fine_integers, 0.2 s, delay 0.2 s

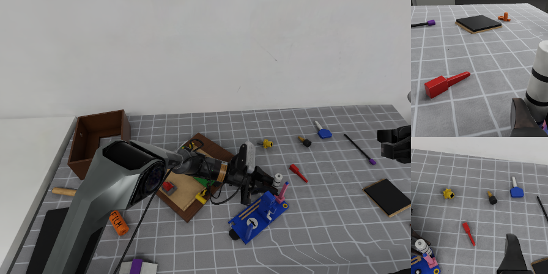R 268 -278 298, 77 3 -64, 10 -99 7, 36. L 315 -124 44, -20 -94 -26, -98 21 0, 17. Camera 11 38 597, 66 2 -75, 0 -100 -3
26790,-27789,29814,28159,1830,13307,3650,31510,-12418,4408,12252,-15127,9332,1731

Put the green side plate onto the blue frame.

26794,-27767,29807,28168,1836,13310,3644,31508,-12390,4267,12252,-15127,9332,3648
